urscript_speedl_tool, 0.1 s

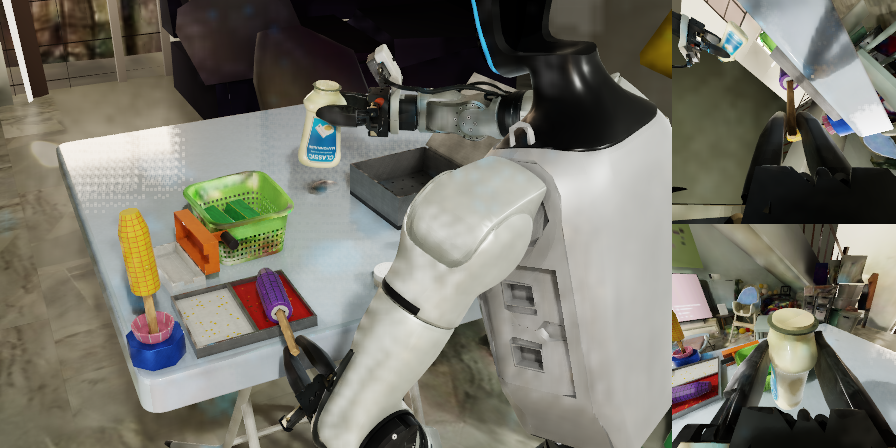R -16 387 1027, -99 3 12, 12 0 99, 44. L -46 544 694, -50 -25 83, -70 67 -23, 9. Camera 571, 0 48 87, 100 0 0

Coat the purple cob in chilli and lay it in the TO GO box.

speedl(in_tool([0.000, 0.000, 0.000, 0.00, 0.00, 0.00]), a=5) # right
rq_move(255) # right
speedl(in_tool([-0.042, -0.028, 0.016, -0.24, -0.12, -0.51]), a=5) # left
rq_move(255) # left
